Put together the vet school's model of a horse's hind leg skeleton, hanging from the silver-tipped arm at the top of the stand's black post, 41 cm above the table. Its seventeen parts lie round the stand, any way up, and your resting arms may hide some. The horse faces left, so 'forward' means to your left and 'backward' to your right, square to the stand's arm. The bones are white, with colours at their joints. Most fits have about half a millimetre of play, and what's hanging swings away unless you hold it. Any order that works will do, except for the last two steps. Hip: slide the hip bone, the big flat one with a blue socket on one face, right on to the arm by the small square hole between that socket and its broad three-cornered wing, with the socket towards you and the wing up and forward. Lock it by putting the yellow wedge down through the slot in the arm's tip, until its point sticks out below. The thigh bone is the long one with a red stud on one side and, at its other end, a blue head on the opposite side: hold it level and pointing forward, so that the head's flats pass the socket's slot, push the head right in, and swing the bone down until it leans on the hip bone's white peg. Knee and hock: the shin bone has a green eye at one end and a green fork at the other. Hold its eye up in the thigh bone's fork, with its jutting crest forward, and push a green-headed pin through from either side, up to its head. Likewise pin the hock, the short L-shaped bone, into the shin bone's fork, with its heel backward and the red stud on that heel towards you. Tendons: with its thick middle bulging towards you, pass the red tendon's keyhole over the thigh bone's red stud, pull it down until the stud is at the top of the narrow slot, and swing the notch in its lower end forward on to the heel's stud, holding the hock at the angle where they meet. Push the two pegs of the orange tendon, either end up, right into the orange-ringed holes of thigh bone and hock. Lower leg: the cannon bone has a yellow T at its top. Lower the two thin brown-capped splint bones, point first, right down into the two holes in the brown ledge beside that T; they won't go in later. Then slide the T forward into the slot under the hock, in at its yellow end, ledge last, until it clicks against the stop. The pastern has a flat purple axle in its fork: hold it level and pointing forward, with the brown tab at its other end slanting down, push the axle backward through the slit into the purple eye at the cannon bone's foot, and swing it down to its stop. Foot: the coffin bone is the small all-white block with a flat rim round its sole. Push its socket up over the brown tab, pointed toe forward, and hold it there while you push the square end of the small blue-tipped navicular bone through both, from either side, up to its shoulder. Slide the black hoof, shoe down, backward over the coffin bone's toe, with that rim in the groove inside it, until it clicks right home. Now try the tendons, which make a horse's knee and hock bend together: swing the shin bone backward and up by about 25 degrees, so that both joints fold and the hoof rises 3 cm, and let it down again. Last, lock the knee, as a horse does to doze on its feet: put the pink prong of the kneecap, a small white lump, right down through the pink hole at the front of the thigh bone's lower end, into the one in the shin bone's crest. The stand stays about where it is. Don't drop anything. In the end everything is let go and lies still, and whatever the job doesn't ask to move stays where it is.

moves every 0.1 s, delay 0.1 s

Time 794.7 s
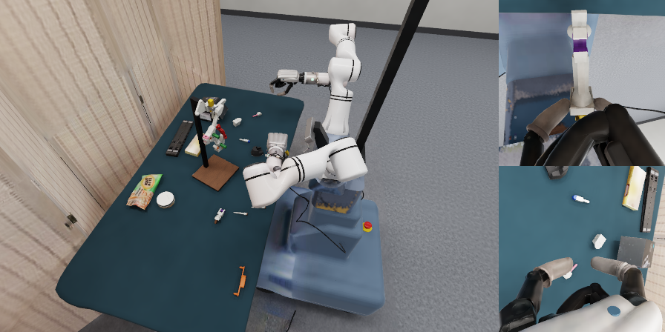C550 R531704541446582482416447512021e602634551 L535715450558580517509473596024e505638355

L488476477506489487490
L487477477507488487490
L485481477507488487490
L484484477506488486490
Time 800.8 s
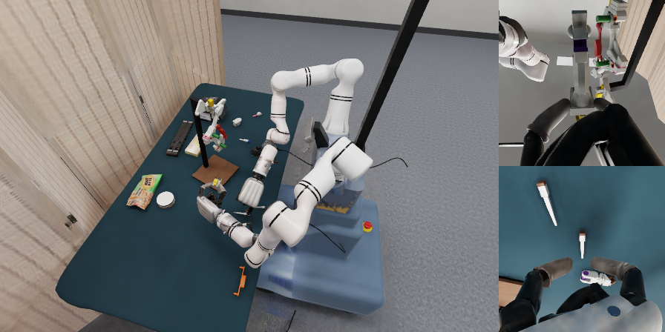C550 R496747403472596506480500402021e528651483 L467708403521464591404508525024e518653336

R501516500
R501512499
R501508500
R501503499
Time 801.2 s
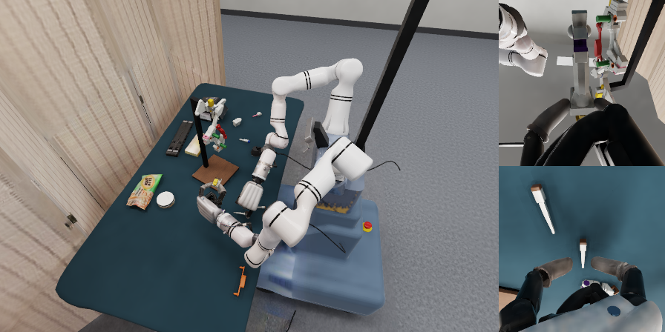C550 R496752403472596506481501402021e529657483 L467708403521464591404508525024e518653336

hold
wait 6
R499507500
R497513501
R498517501
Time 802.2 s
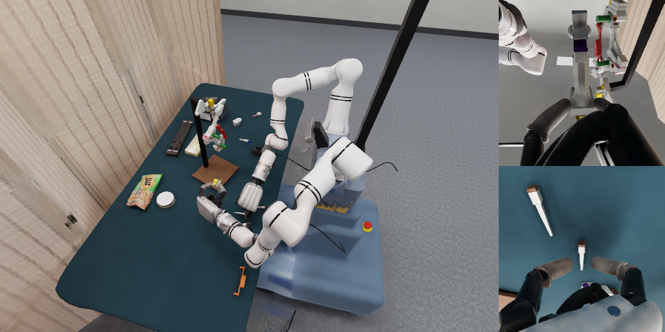C550 R495754403472596506481500402021e530659483 L467708403521464591404508525024e518653336

R498516501
R498515501
R497515501
R498509501500500500490
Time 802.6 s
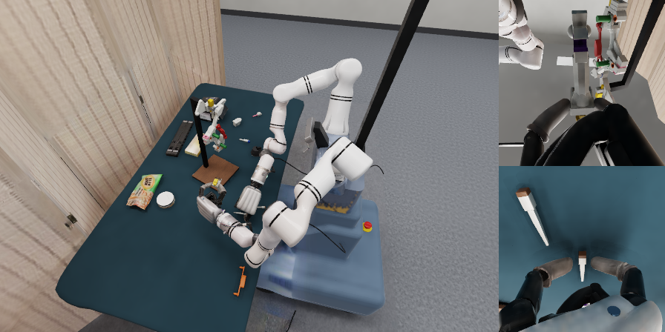C550 R494761403473596506480500402021e532665483 L467708403521464591404508525024e518653336

R500503500500500500490
hold
hold
hold
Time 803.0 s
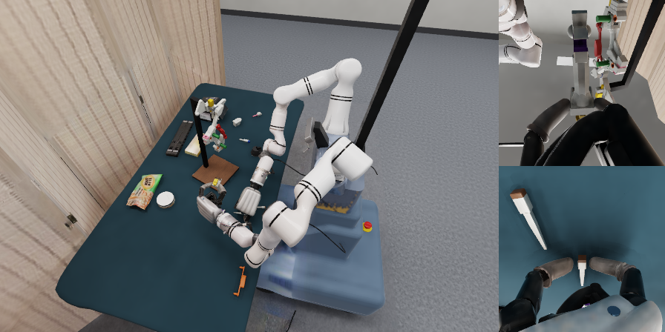C550 R494762403473596506480500402019e533667483 L467708403521464591404508525024e518653336

hold
R500501501
R500503500
R500502500500500500485
R500501500500500500485
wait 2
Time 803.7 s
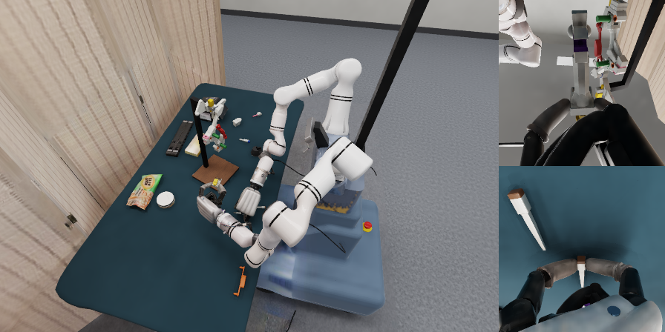C550 R494763403473596506480500402009e533667483 L467708403521464591404508525024e518653336

hold
R501495501
R501489501
R498471500
R497456499
R496468499
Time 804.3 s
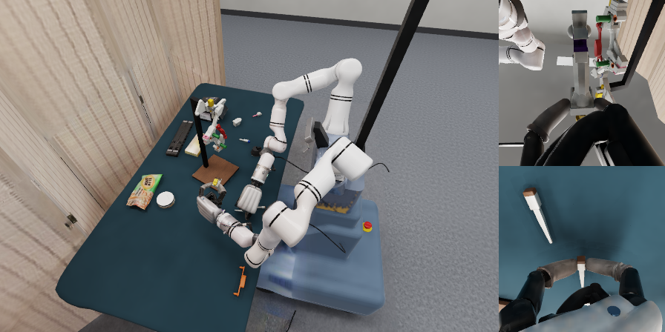C550 R495756404473596506481501402009e531662484 L467708403521464591404508525024e518653336

R496489500
hold
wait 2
R509487494498496497497
R518474487495493494497
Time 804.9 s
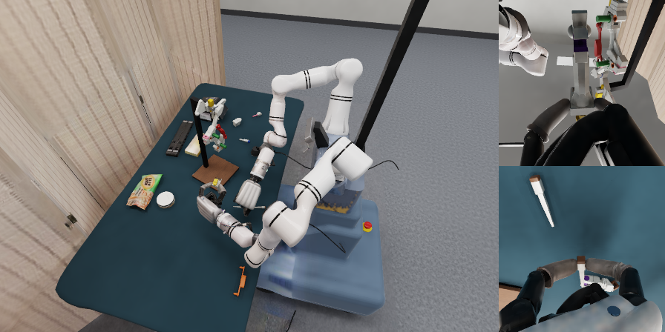C550 R495750403474597505481500402009e529655486 L467708403521464591404508525024e518653336

R524460485493491491497
R529456487494490489497
R531455486497490489497
R532457485498491489497
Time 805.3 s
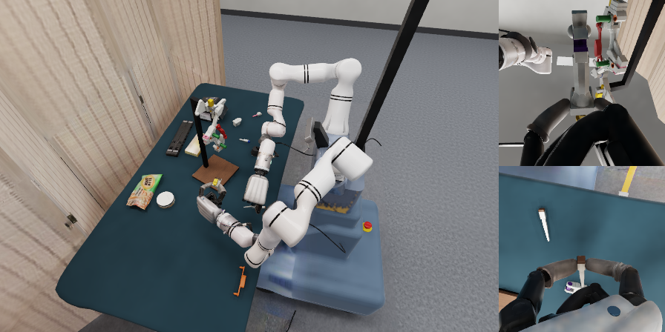C550 R507735396490599494492493401008e528651493 L467708403521464591404508525024e518653336

R534459480499494488497
R535462475500498485497
R534463468500500486497
R533465465500503486497
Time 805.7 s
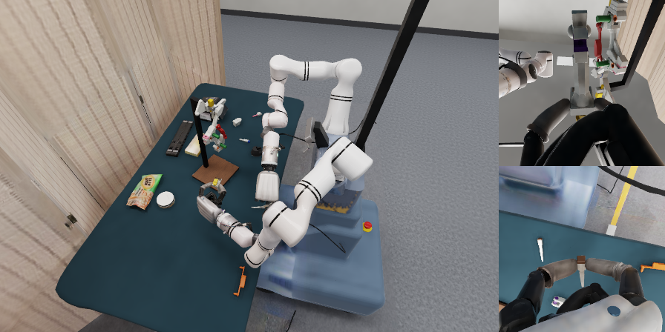C550 R519721389507599493497493400008e528647494 L467708403521464591404508525024e518653336

R526468465500507487497
R520469465499510487497
R509473470498513489497
R502477475498515489497
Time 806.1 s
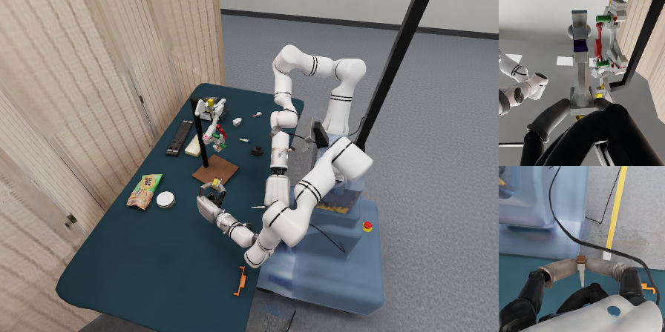C550 R531706374530595489483494402008e531626476 L467708403521464591404508525024e518653336

R493480480497517491497
R489482483496517492497
R484483487496517492497
R481484490496518492497
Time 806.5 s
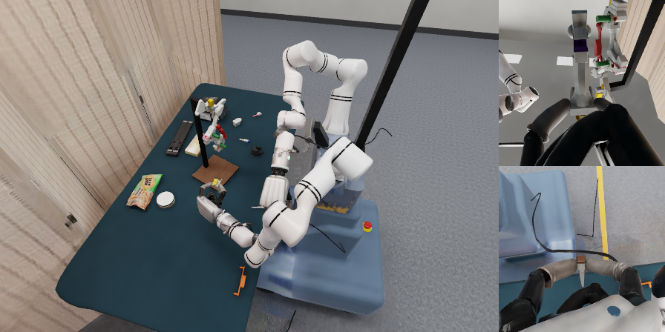C550 R529699366539589477460494409008e538615465 L467708403521464591404508525024e518653336

R476485494496518493497
R474486496495518494497
R472488500495518494497
R471488502495518494497
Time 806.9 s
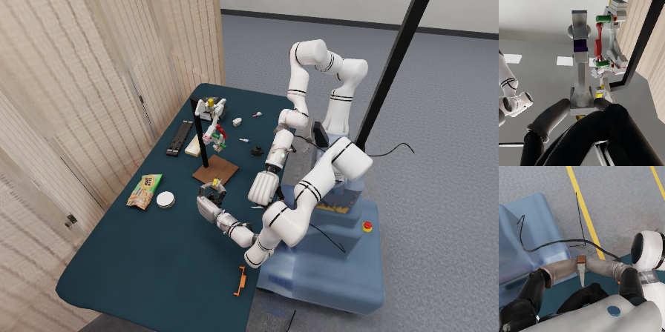C550 R520694364541583461437495422008e543610460 L467708403521464591404508525024e518653336

R469489506495519494497e513491490
R468489508495519495497e513492490
R467490511495518496497
R466490513494519495497
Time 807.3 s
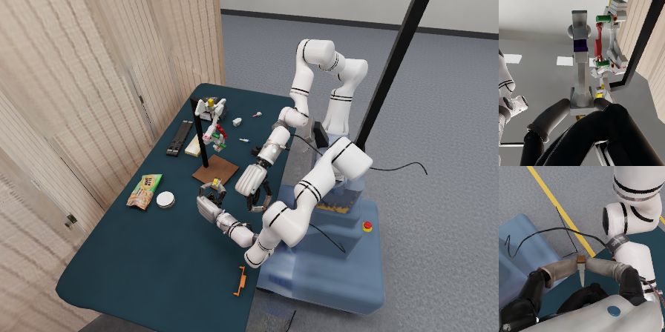C550 R507690366535576446419496442008e548607457 L467708403521464591404508525024e518653336

R466491517494519495497
R467491518494518496497
R467492521494519496497
R467493524494519496497
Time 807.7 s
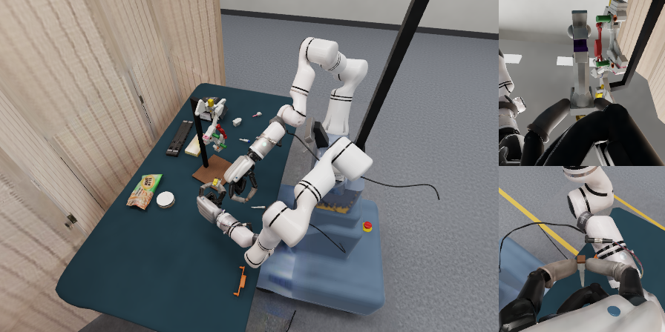C550 R494687373524569432406499465008e550605455 L467708403521464591404508525024e518653336

R468494527494519496497
R468494529494519497497
R470495531494519497497
R471495533493519497497
